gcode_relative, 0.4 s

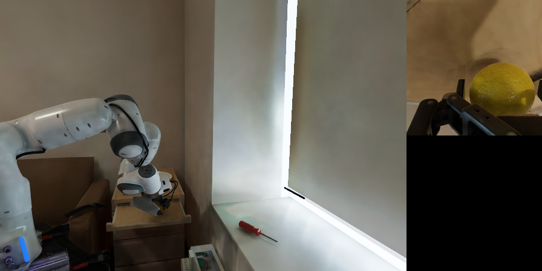R 642 91 -8, 53 41 -74, -32 91 28, 87. Camera -202 -843 539, 79 60 -14, 60 -80 1

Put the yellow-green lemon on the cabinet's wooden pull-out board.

G91 G1 X-24.7 Y-19.8 Z44.5 A0.0 B0.0 C0.0 S87.6
